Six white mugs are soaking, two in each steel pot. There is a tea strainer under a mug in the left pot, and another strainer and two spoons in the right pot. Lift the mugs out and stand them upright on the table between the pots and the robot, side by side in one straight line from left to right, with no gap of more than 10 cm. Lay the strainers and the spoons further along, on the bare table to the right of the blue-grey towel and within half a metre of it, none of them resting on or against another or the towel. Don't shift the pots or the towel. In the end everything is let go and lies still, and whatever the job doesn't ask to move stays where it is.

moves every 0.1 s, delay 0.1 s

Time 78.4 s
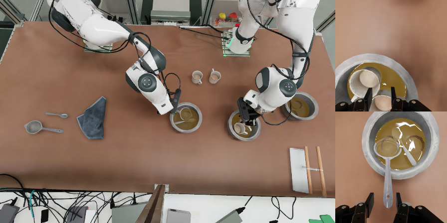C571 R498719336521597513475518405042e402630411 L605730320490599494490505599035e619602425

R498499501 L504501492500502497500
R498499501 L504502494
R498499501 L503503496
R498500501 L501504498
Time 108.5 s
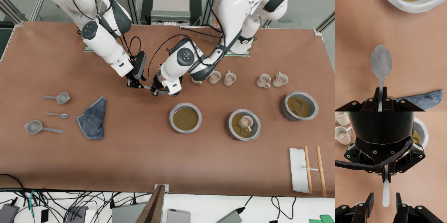C571 R468692355541591493480501402041e375591449 L477705353460591508480500402009e592613423

R497499502 L502501501
R497499501 L502501500
R496499501
R496499501
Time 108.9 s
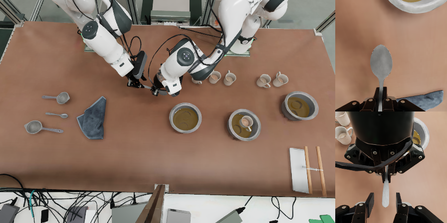C571 R468692355541591493480501402041e375591449 L478705353460591508480500402009e592613423

R496499501
R496499500
R496499500
R496499500
R497499500
R497499500
R498500500
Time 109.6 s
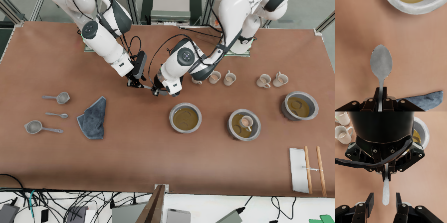C571 R468692355540591493480501402041e375591449 L478706353461592508481500402009e592613423

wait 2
R499502501
R499502501
R501507500
R503511500
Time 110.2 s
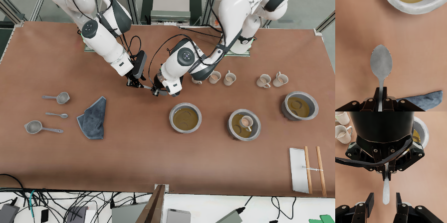C571 R467692355540591492480500402041e375590450 L478705353460592508481500402009e592613423

R507518499
R512522497
R518525496500499497500
R523528497501499495500
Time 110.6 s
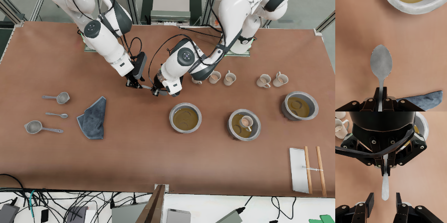C571 R466695356536593491479498402041e375591449 L478706353460592508481500402009e592613423

R524528496502499495500
R523527496503499495500
R520521496503499495500
R519515496502499495500
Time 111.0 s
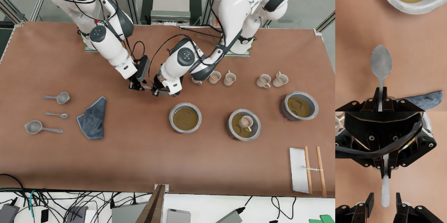C571 R468701356536593491479498402041e374592444 L478706353460592508481500402009e592613423

R517509495501499495500
R517507496501499496500
R516505496501499496460
R516505497501499496460
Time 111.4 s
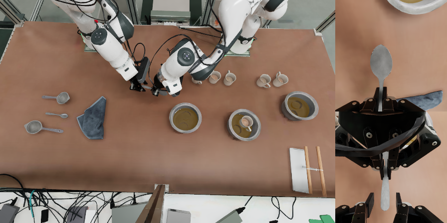C571 R468703355536593491480498402041e374593442 L478706353460592508481500402009e592613423

R516505496501499496460
R515506496502499496475
R515506498502499496485
R514505498502499496485 L498499501
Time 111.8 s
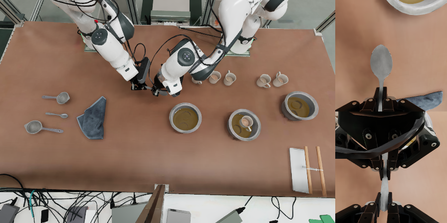C571 R469703355537592491480498402015e374593441 L479706353461592508481500402009e592613423

R513504499502500496485 L497497501
R510502500501500497490 L495495502
R508500501 L493494503
R507499501 L491493504
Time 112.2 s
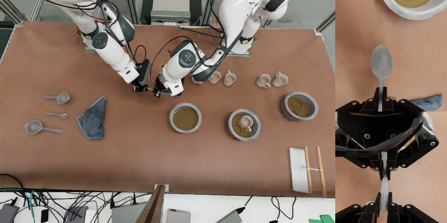C571 R471705354539592492480500402015e373595438 L480707352461592508482500402009e592613423

R506498502 L490492504
R506498502 L490492504
R506498502 L490492504
R506498502 L490492504
R506498502 L490492504
R506498502 L490492504
R506498502 L490492504
R506498502 L490492504
R506498502 L490492504
R506498502 L490492504500501502540
R506498502 L490492504500501502540
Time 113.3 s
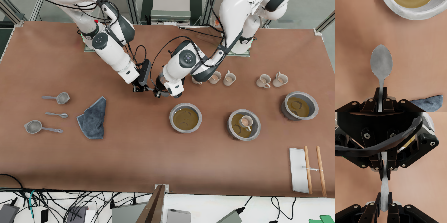C571 R471705354539592492480500402015e373595438 L480707352462592508482501402009e592613423

R506498502 L491491504500501502539
L496495501500501501526
R494500500 L505494496500500500512
R491499499 L510492494
